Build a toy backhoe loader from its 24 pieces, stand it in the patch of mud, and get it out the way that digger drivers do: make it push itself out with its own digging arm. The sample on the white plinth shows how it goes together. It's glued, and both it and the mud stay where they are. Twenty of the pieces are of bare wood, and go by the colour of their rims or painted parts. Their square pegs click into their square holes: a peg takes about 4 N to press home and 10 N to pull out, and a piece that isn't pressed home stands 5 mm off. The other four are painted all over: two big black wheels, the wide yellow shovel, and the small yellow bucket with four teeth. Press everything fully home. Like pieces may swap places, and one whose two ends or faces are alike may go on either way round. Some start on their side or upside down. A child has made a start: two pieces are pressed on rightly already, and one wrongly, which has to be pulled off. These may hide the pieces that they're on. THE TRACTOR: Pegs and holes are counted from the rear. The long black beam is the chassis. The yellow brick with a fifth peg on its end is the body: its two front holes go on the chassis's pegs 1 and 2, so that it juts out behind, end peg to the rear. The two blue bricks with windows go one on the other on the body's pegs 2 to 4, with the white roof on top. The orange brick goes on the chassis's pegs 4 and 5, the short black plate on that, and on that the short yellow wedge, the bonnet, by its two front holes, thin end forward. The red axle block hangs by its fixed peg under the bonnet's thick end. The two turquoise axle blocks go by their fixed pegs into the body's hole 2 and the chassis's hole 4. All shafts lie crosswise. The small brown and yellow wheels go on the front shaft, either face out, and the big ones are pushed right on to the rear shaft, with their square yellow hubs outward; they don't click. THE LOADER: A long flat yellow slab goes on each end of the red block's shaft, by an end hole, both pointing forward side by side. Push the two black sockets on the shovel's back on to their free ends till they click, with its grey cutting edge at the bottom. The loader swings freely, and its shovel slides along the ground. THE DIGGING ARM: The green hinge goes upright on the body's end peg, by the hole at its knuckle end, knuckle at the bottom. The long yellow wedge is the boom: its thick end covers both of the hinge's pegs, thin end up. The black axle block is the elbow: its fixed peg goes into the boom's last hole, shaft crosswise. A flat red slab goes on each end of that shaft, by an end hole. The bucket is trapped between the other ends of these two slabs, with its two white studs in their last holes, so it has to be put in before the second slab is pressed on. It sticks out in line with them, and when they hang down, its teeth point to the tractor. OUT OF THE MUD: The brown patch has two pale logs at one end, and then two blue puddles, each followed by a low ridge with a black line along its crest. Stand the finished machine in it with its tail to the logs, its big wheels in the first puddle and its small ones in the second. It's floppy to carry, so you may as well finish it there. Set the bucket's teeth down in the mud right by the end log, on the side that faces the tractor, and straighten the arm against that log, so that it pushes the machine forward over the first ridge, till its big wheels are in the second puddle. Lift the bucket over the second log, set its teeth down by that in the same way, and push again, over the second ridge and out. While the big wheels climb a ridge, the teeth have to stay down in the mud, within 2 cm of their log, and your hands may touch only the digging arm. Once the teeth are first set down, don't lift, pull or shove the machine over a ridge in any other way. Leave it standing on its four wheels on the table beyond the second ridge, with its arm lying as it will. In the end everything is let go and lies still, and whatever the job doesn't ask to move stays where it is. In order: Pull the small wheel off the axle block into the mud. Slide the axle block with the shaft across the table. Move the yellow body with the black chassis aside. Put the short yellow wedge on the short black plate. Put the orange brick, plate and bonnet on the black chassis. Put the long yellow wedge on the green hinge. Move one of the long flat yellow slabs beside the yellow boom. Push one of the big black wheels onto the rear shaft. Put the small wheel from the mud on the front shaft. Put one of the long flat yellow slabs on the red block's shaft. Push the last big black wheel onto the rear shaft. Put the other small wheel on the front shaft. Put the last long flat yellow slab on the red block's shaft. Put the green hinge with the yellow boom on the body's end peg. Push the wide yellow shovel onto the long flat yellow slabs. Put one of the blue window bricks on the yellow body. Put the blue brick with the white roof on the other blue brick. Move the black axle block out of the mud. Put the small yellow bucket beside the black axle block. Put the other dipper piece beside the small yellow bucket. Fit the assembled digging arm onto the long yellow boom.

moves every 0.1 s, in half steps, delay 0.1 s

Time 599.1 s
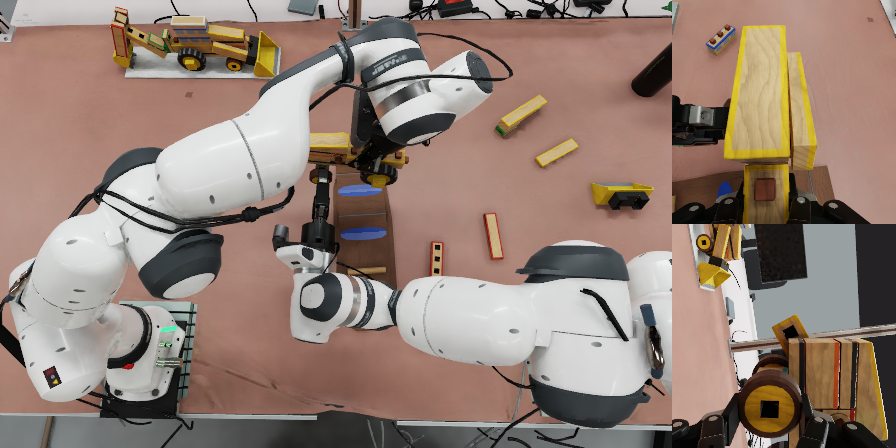C572 R488709346506499600513401498051e571631255 L504703352448585506508498600032e437633292

R518502456502502498490 L502500504
R522500458 L502500510
R526500456502502498490 L502500510
R528500452 L502500510
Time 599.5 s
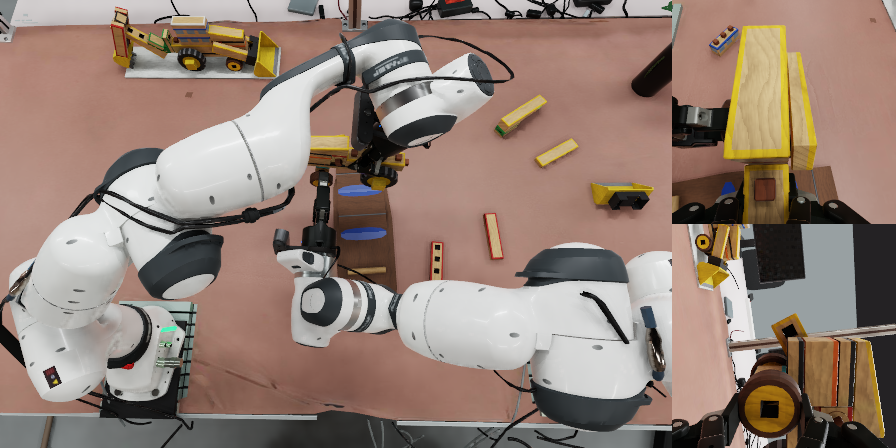C572 R488709345506498600512401497051e571631255 L504703351448585506508498600032e437633292

R526500454 L502500510
R526498454 L502500510
R528496454500502500490 L504500508
R528496458 L504500506
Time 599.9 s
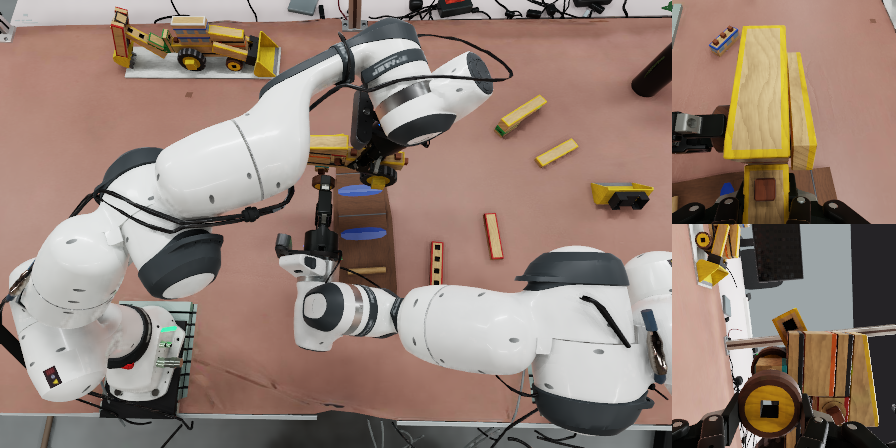C572 R489709342506496600511401495051e571631253 L504703351448585505508498600032e437633292

R526496460 L504500504
R522496464 L504500502
R522496466
R520496466
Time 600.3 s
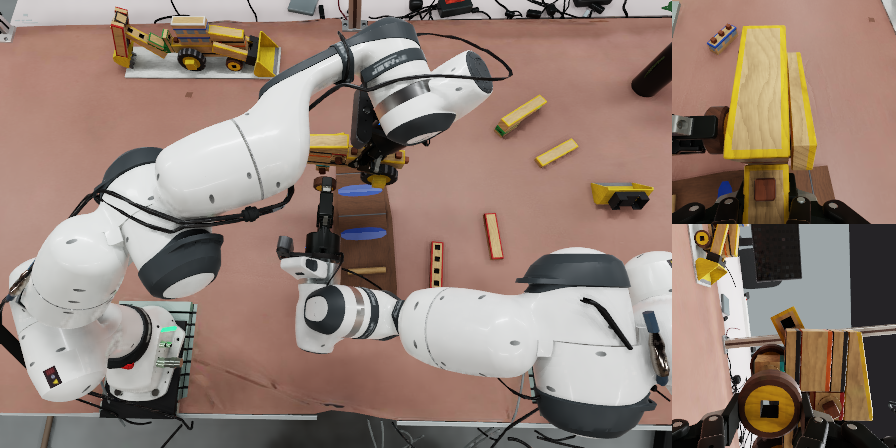C572 R490709341506495600510401494051e572630253 L504703352449586506508498600032e437633292

R518498470
R514498478
R508500490
R504502500
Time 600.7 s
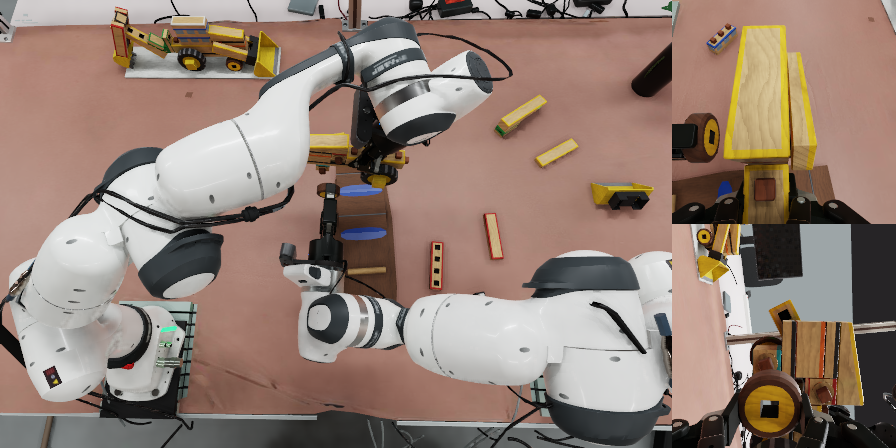C572 R492708337507496600510401495051e573629252 L504703352449586506508498600032e437633292

R502504506
R498504506
R498504506
R496502506
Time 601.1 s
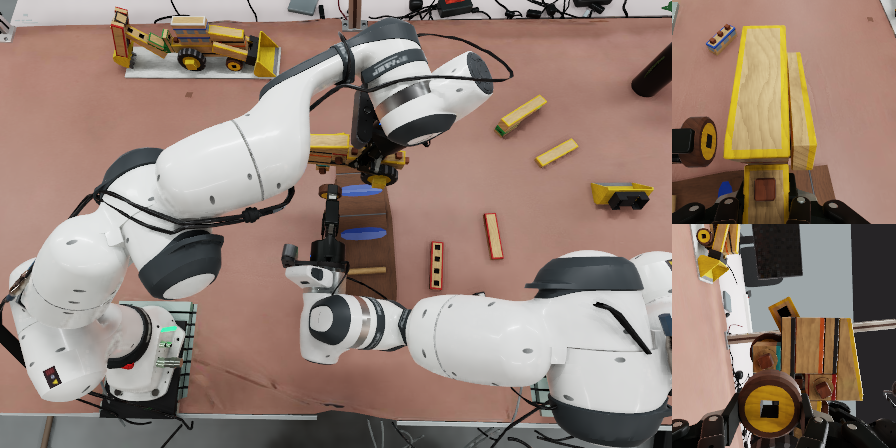C572 R493708337507496600511401496051e574628251 L505703352449586506509498600032e437633292

R496502506
R496502504
R494502502
R494502500
R494502500
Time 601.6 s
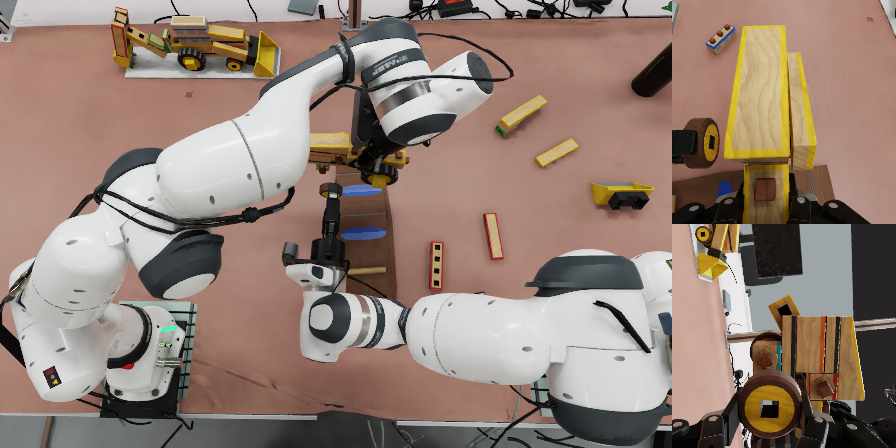C572 R493708337507496600511401496051e574628252 L505703352449586506509498600032e437633292

R494502500
R494502500
R494502500
R494504500
R496504500
R496504500
R498504500
hold
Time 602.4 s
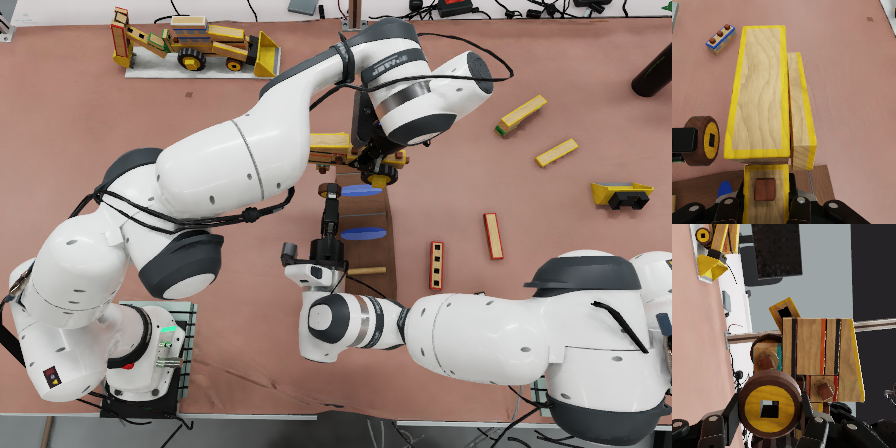C572 R493708337507496600511401495051e573628252 L505703352449586506509498600032e437633292

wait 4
R496500506
R492500512
R484502522500500498490
R478504528
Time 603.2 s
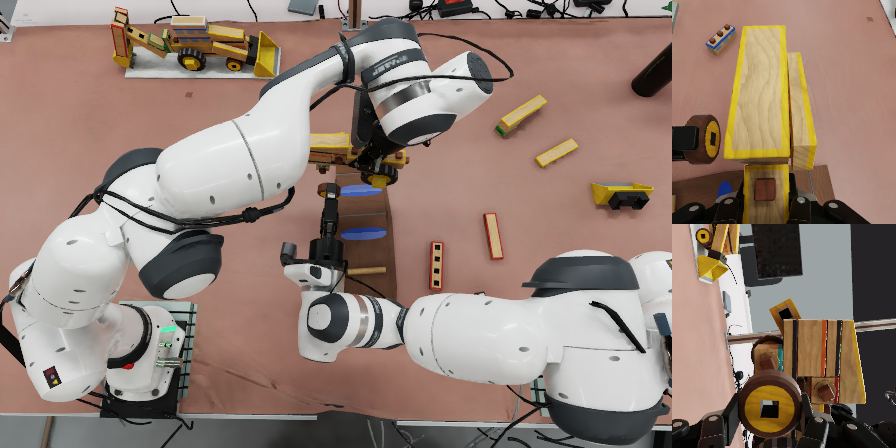C572 R492708338507496600512401496051e573629252 L505703352449586506509498600032e437633292

R476504530500500494490
R478504524500500492490
R480502522500498492490
R482500520500498492490
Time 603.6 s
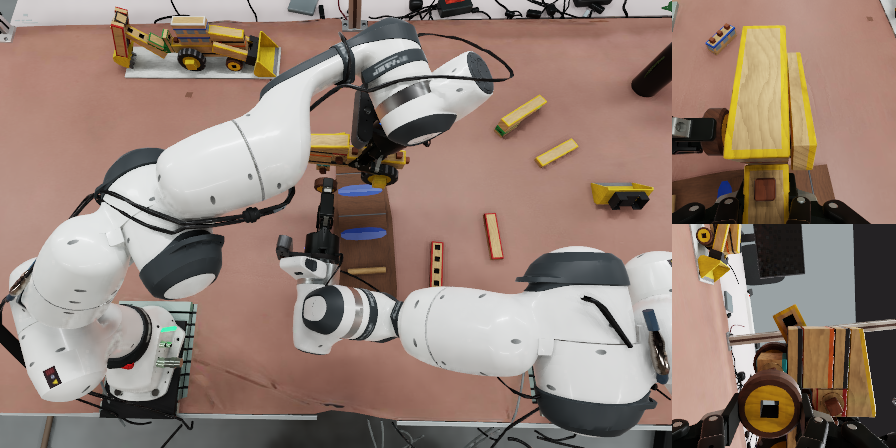C572 R490709341508497600512401496051e572631253 L505703352449586506509498600032e437633292

R484498518502498494490
R486494518502498494490
R488494518502498494490
R490494516502498494490
